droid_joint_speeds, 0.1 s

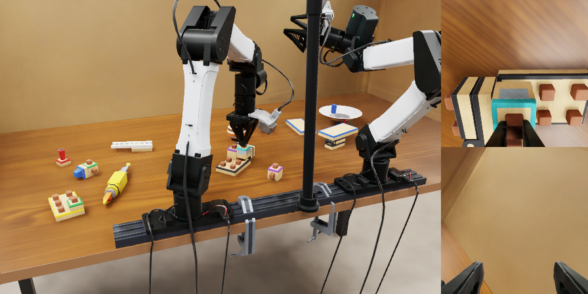R joints -2 51 33 41 -48 -18, 280 -132 389, 64 72 25, 53 -66 54, 51. L joints -43 106 77 -60 -1 97, 245 18 77, 1 0 -100, -63 77 -1, 12. Camera -722 420 517, 87 -30 -40, -33 -95 -1

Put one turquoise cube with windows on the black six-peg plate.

[0.00, 0.00, 0.00, 0.00, 0.00, 0.00, 0.46, 0.00, -0.01, -0.04, 0.03, 0.00, 0.00, 0.99]
